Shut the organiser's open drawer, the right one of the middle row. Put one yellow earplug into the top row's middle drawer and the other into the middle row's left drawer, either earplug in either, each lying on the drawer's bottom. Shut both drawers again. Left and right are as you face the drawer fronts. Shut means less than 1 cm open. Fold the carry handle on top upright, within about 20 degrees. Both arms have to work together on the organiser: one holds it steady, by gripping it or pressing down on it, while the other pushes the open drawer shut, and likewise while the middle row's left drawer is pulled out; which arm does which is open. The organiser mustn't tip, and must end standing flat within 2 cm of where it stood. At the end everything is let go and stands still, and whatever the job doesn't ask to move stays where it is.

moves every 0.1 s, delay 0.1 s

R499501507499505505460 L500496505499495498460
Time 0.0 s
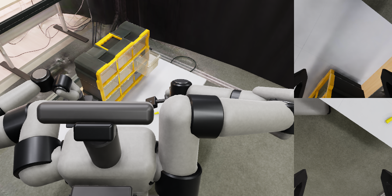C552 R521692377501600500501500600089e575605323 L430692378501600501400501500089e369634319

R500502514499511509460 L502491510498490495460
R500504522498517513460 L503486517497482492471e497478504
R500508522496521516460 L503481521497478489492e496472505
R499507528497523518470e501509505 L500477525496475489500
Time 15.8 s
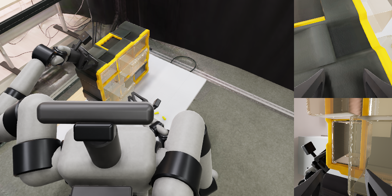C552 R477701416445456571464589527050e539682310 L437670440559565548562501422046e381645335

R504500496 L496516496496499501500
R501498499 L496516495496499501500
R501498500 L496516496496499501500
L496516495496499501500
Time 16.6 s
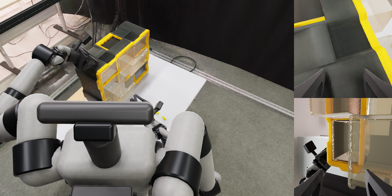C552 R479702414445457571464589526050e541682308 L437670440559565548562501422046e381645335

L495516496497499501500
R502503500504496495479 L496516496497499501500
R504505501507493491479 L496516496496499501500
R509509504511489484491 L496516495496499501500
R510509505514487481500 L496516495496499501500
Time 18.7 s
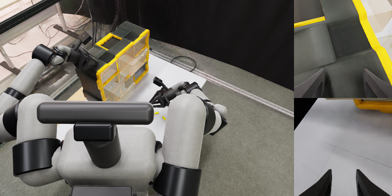C552 R499725418417553480504540592029e546650350 L437670440559565548562501422046e381645335

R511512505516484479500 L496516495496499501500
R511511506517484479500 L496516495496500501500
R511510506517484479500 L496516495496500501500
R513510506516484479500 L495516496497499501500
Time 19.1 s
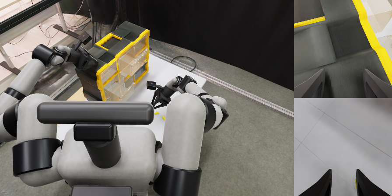C552 R503730420443579479491520598029e546645352 L437670440559565548562501422046e381645335

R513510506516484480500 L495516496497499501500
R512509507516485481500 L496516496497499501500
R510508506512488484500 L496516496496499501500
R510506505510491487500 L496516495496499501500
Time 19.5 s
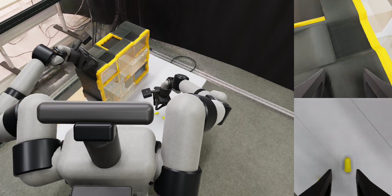C552 R508735421474596489471503596029e547641352 L437670440559565548562501422046e381645335

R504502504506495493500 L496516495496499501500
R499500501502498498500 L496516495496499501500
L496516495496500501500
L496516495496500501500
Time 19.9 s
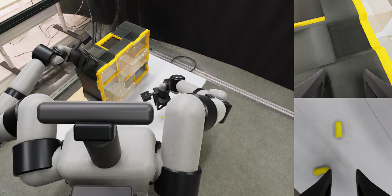C552 R509735422479598492468501595029e547640353 L437670440559565548562501422046e381645335

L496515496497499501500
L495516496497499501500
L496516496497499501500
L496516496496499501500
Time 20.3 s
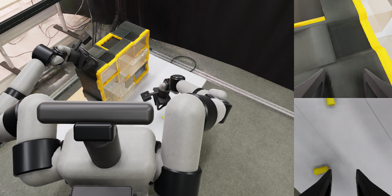C552 R509735422480598493468500595029e547640353 L437670440559565548562501422046e381645335

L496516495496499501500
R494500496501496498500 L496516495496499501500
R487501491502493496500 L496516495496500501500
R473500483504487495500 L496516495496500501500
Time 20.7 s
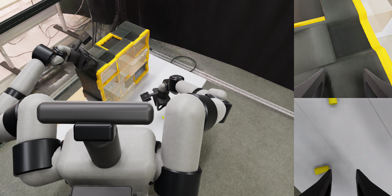C552 R507736420484598493463501593029e547639353 L437670440559565548562501422046e381645335

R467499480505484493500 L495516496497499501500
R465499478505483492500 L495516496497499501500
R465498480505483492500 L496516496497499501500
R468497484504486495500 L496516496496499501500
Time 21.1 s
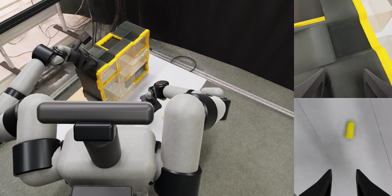C552 R495737411497600497442501582029e546638353 L437670440559565548562501422046e381645335

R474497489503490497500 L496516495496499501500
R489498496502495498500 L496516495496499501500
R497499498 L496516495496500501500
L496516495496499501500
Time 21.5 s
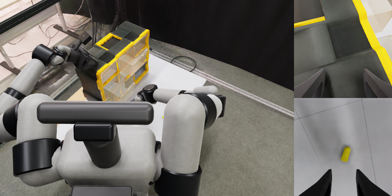C552 R489736409500600500435499576029e543637354 L437670440559565548562501422046e381645335

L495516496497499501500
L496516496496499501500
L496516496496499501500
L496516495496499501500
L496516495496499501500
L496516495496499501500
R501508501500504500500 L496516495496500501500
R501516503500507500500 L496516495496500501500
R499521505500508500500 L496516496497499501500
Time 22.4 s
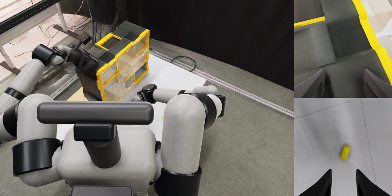C552 R489737409500600501437500578029e543638354 L437670440559565548562501422046e381645335

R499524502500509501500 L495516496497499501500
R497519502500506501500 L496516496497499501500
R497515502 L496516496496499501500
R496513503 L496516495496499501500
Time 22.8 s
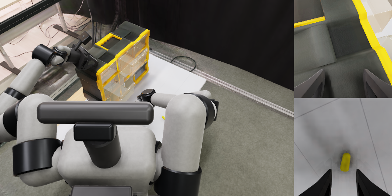C552 R490746410502600500445501584029e539643354 L437670440559565548562501422046e381645335

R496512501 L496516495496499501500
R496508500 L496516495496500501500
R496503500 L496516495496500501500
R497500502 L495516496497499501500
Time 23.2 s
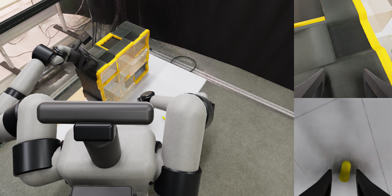C552 R490749410502600500445501584029e537645354 L437670440559565548562501422046e381645335

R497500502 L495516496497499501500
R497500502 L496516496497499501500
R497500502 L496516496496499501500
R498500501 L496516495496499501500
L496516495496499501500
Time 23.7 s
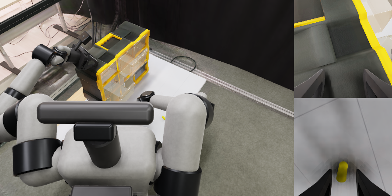C552 R489749411501600500445500584029e536645354 L437670440559565548562501422046e381645335

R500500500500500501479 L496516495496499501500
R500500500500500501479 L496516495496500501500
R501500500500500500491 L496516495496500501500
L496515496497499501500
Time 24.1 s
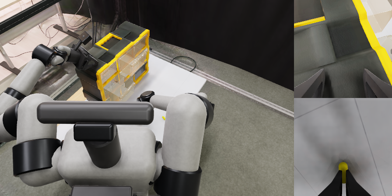C552 R488748411500600501445499583005e537646354 L437670440559565548562501422046e381645335

L495516496497499501500
L496516496496499501500
R500490500 L496516496496499501500
R500481500 L496516496496499501500
R502476499 L496516495496499501500
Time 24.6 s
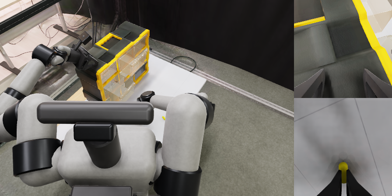C552 R488746409499600500445500583005e538644354 L437670440559565548562501422046e381645335

R504473503 L496516495496499501500
R505484501 L496516495496499501500
R505495499 L496516495496499501500
R504500498 L496516495496500501500
